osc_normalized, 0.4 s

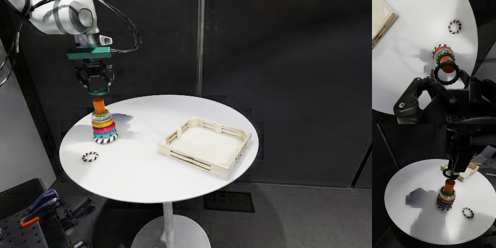R 494 349 227, 0 -1 -100, -88 48 -1, 64. Camera 189 -478 520, 61 63 -48, 72 -69 0

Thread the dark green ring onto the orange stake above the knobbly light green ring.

[-0.011, 0.004, -0.032, 0.000, 0.000, 0.000, 0.44]
